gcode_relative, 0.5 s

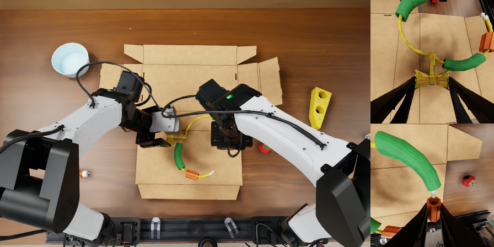R 228 -100 86, -7 -14 -99, -7 -99 15, 21. L 262 79 64, -10 -60 -79, -99 7 7, 61. Camera 65 30 788, 30 0 -95, -1 -100 0

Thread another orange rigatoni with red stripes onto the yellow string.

T1 G91 G1 X1.8 Y0.4 Z-0.1 A0.1 B0.1 C0.1 S13.8
T2 G91 G1 X0.0 Y0.0 Z0.0 A0.0 B0.0 C0.0 S50.1
